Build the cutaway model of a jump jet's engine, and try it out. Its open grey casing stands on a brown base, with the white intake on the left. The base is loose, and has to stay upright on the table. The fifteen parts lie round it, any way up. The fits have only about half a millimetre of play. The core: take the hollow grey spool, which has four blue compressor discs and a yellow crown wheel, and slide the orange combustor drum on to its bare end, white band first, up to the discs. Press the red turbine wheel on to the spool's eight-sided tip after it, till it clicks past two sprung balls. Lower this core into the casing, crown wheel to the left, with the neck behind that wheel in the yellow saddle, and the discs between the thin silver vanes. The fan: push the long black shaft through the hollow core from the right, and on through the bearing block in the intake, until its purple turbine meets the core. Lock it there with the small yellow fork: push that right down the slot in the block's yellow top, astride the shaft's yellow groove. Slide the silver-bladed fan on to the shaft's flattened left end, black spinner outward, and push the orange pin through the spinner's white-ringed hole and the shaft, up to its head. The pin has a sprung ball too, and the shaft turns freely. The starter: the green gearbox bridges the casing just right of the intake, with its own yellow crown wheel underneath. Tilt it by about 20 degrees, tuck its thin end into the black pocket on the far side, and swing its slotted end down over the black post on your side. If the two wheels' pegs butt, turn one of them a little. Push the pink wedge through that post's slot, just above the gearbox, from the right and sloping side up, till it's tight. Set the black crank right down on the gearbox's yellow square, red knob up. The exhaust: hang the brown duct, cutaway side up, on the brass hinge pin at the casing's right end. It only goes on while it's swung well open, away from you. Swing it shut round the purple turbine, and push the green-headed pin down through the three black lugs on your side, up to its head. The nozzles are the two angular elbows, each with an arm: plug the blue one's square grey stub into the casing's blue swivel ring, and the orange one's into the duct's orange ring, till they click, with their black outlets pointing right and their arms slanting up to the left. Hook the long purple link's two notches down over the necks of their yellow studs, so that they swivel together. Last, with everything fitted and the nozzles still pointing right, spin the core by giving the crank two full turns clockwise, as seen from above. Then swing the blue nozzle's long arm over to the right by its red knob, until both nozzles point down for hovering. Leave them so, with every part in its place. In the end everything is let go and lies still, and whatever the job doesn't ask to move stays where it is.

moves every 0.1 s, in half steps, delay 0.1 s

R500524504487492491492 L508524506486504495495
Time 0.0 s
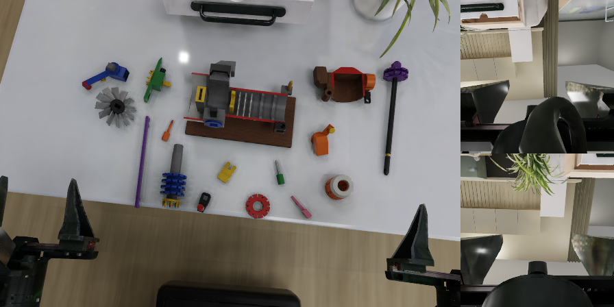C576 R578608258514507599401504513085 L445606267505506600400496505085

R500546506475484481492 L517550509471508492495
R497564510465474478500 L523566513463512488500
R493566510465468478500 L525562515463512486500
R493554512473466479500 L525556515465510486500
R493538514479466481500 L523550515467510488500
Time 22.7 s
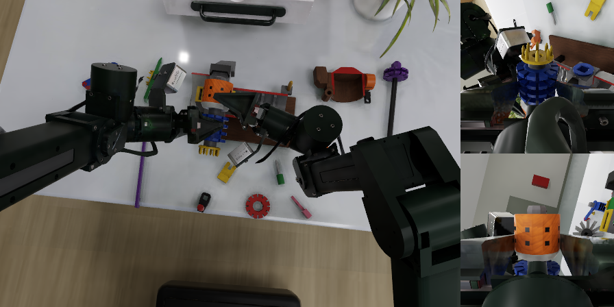C576 R499642312409495542507596526053 L498645299582554520442577528055

R495500486
R495500486
R493502484
R491502482498494498490
R489504481498492498490
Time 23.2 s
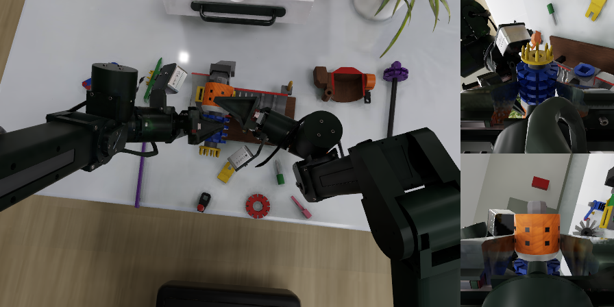C576 R499642310410495543508596527053 L498645298582554519443577529055

R489506477498492500490 L496502504
R487506475498490500490 L496502504
R486506473498488500490 L496500506
R486506473498488500490 L496500506
R484504473498488500490 L496500506
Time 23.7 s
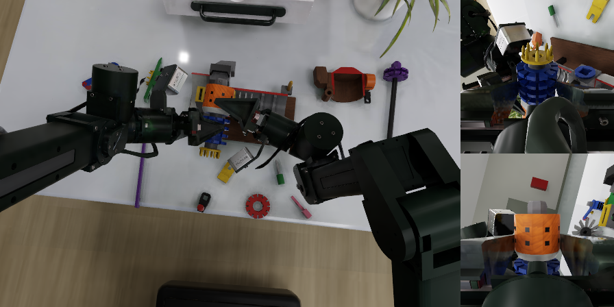C576 R499643310410496543508596526053 L498645298582554518443577528055

R500500500500500500490 L496500508
L496500508
L496500506
R498502494 L496502502
R498502492
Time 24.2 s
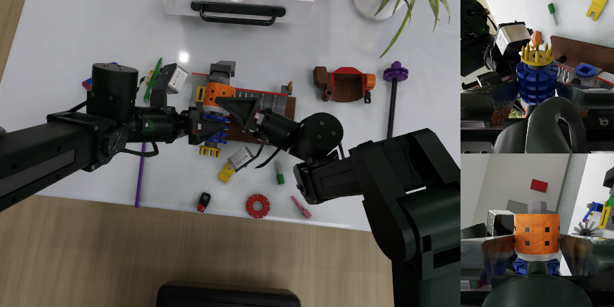C576 R500642310411496544508596526053 L499645298582554519443577529055

R498502492
R497504488
R495504486
R495504484
R495504482 L498502504
R493506480500494500490 L496502504
R491506478500492500490 L496500506
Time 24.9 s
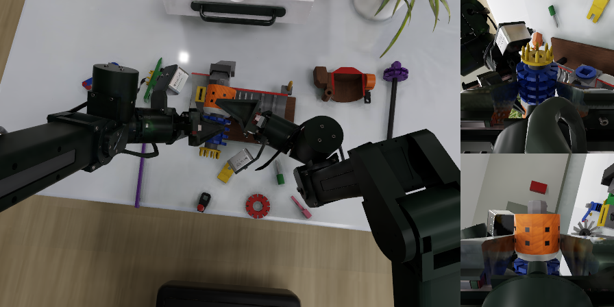C576 R500643310411496546509596525053 L499645298583554518444577529055

R491504476500490498490 L496500506
R491506474500488498490 L494500508
R488506473500488498490 L495500510
R491504476500490500490 L494500508
R491504478500490500490 L496500506
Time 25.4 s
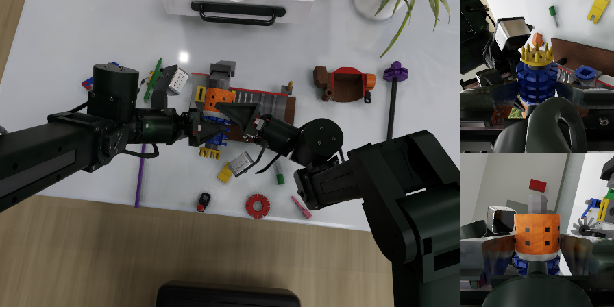C576 R500643308411497545509596525053 L499645297583553518444578528055

R491504480500490500490 L496500508
R491504480500490500490 L494500508
R491504480500490500490 L494500508
R491504480500490500490 L494500508
R491504480500490500490 L496500508
R491504480500490500490 L494500508
R491504480500490500490 L494500508
R493504482500492500490 L494500508
R493504486500492500490 L494500508
R493504488500494500490 L494500508
R495504490 L494500508
R495504490 L494500508
R495504490 L494500508
R495504490 L494500508
R495504488 L496500508
R495504488 L496502506
R495504490 L496500506
R495504490 L496500506
R495504488 L496500506
R495504488500494500528 L496500506
R495504488500494500528 L496500506
R498502492500496500522
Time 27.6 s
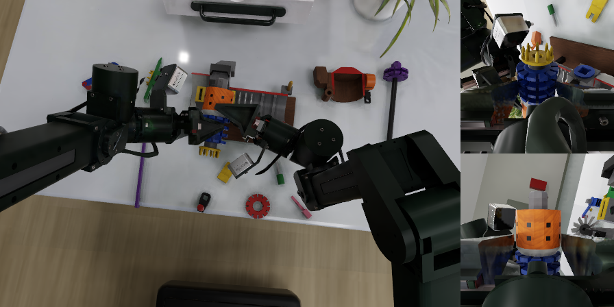C576 R499644305409497540507597525075 L495646302579557525438574527055

R503496510 L521496473496512492490
R503496512500506500500 L522498471494512492490
R503496510 L511500479496508496490
R502498506 L503502490
R526498491 L502500494
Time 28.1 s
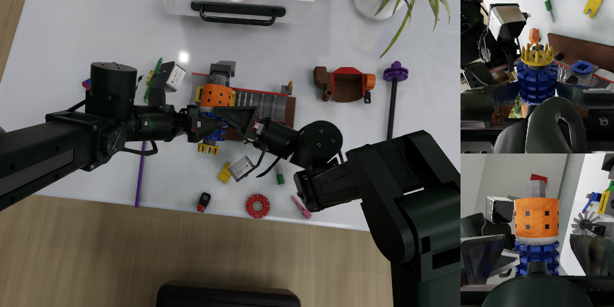C576 R499644306409497542508597525079 L498645299581555521441576528055

R551500477
R560516459493504480500
R553532445486504463500
R533544444481504451500
R523558447477506445500
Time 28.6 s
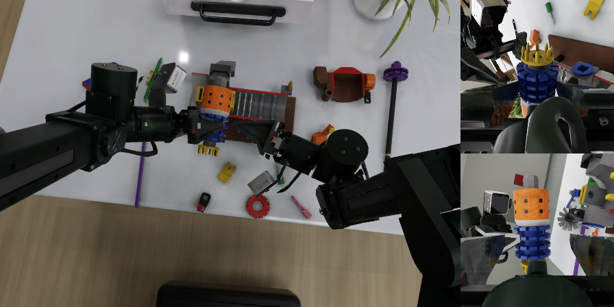C576 R510647297412517545526595517079 L498645299581555520442576529055

R517564445473506439500
R517566439471506438500
R522570435468506434500
R526572430468506430500
R528570428468508428500
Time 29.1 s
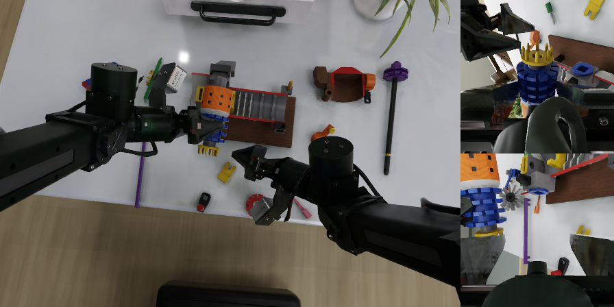C576 R514660284436565540570571496079 L498645299581555520442576529055

R528568428466508430500
R530562432468510430500
R532560432468512430500
R532566432468512432500
R532570434468512436500
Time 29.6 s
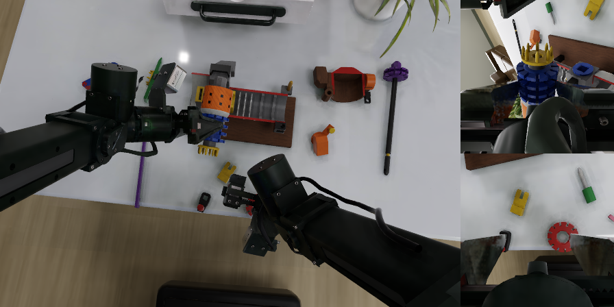C576 R519675269485596523596520480079 L498645299581555520442576529055

R526564459480508459500
R519558481489506483500
R510534497496504496500
R500512502
hold
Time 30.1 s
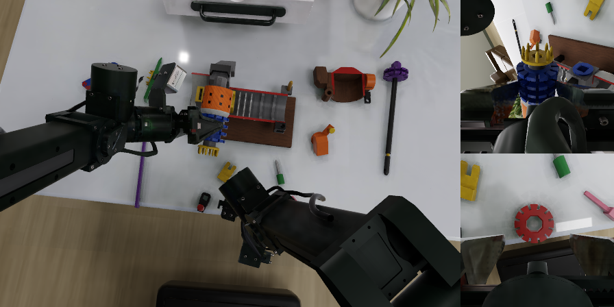C576 R522685264503599515597501476079 L498645299581555520442576529055

hold
hold
hold
hold
hold
hold
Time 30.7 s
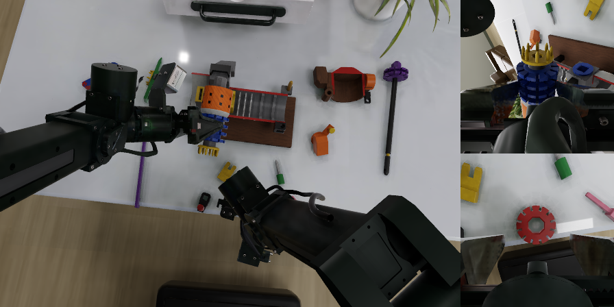C576 R522685264503599515597501475079 L498645299581555520442576529055

hold
hold
R500512506502500500500
R503526512
R503536516
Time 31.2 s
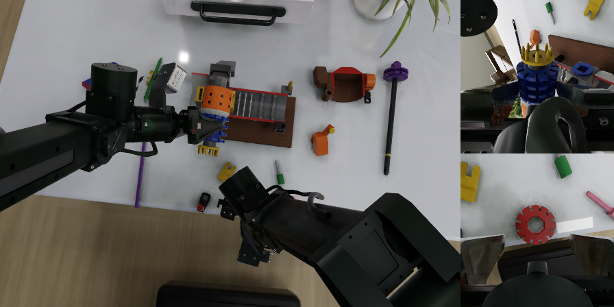C576 R522688264503599514597501474079 L498645299581555520442576529055

R501536516
R499528512
R498520508
R498510506
R498504504
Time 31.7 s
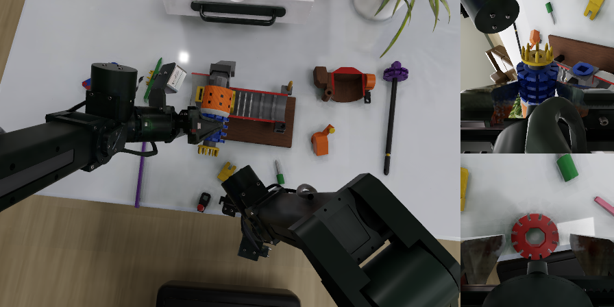C576 R523694266503599515597501474079 L498645299581555520442576529055

hold
hold
R500500502502498500460
R500500502504498500460
R500500502502498498460
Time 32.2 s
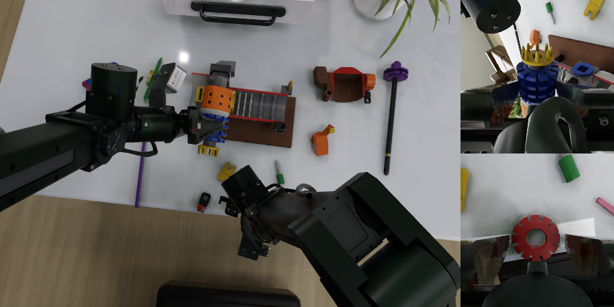C576 R522694267503599516597502474056 L498645299581555520442576529055

R502500500502498498460
R500500500500498498460
R500500500500500498460
R500486500
R502470500
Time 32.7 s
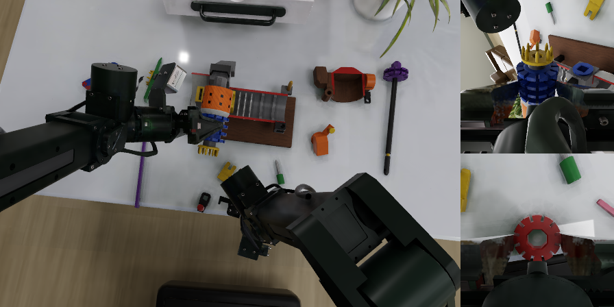C576 R522694267504599516597501475056 L498645299581555520442576529055

R500458500
R500454498
R502464494
R504474496
R504486496
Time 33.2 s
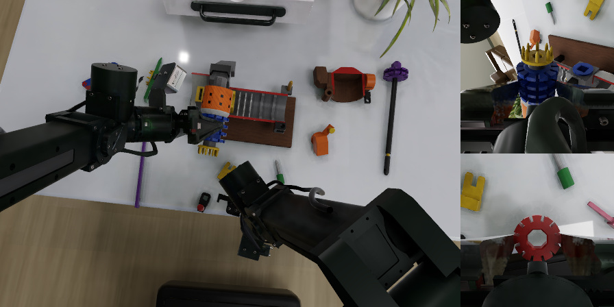C576 R522685267503599517597501476056 L498645299581555520442576529055

R502494496
R502498498
hold
hold
hold
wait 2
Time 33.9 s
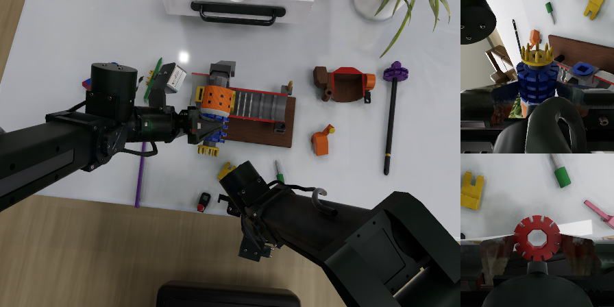C576 R522685267504599516597500475056 L498645299581555520442576529055

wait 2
R498464502497504518490 L500498500512512505490
R498430504492508534490 L500496498525522513490
R495396520487510553490 L500492498539534520490
R495382526483510563490 L500490498548540527490
R496376532480510567490 L496492496552544529490
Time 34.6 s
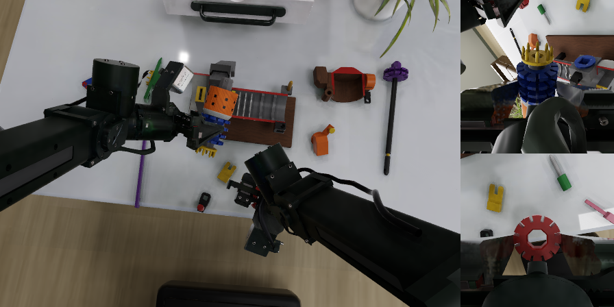C576 R523667271476596511590526466056 L498644298579559517443562554055

R492374538480510565490 L496494496552544531490
R491376547482508565490 L494496496550544529490
R493376552484508565490 L496494496550544529490
R495382560483508561490 L496494498546540528490
R495388564485508557490 L496494498541536524490
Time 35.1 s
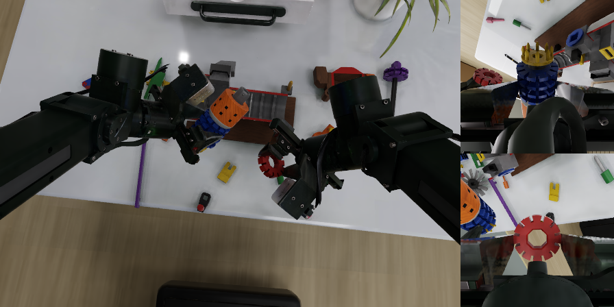C576 R524638285433574506564561452056 L498642296571569515459522589055

R494416566486506545490 L496494500537532522490
R492438571490504535490 L496496500535530520490
R479478551493502518490 L496498498529524518490
R467504528497500510490 L496498498523520515490
R473508512 L496500500513510509490
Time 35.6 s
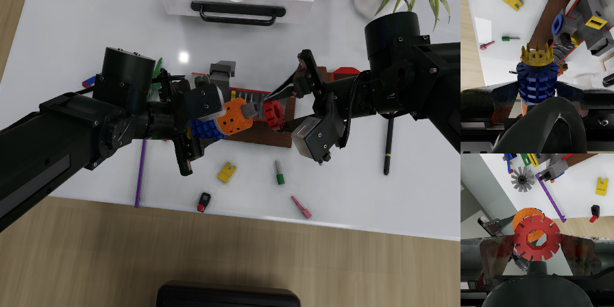C576 R521628298419559504548569445056 L498640296565574519480493598055

R484498509 L496502500504504506490
R496492508 L496504498
R496494506 L498504498
R496494506
R496494506
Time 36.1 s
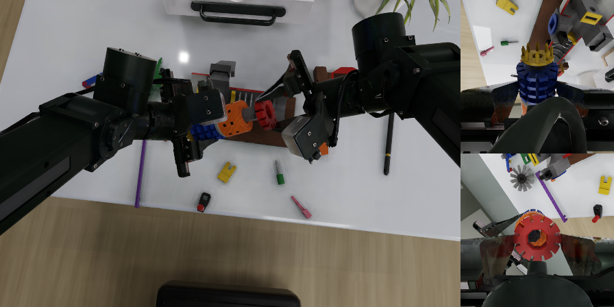C576 R519629299419558504547569446056 L498640296564574519483490598055

R498496504
hold
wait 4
R498500502
R498502502500502502490
R494504500
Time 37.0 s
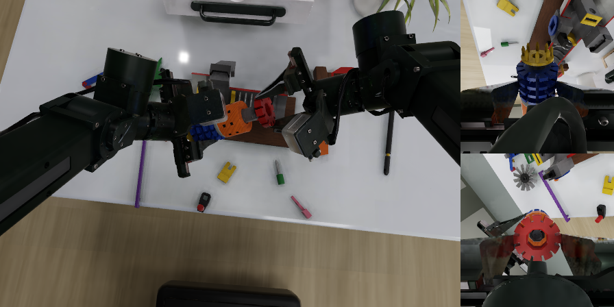C576 R519628300418557505546571446056 L497640296564575519482490598055

R492506498
R490506497
R486508495
R486508493
R486510495
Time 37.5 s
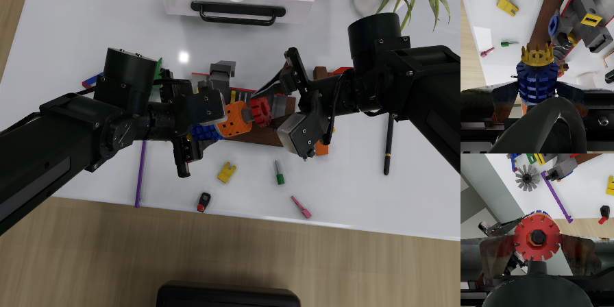C576 R517629300417556505545571446056 L497640296564575519482490598055

R488512495
R488510497
R486510495
R484508495
R484510495 L502498500
